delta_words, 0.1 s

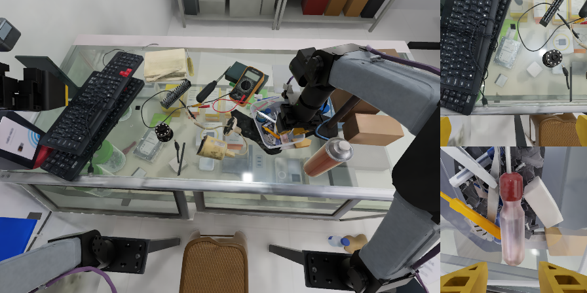R 200 510 285, -11 99 -9, 99 12 6, 35. L -336 264 224, 4 88 47, 100 -2 -5, 93. Camera 585, -2 91 42, 100 2 0

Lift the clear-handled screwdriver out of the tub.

R left 2 down 3 away 4 tipaway 2 close 1
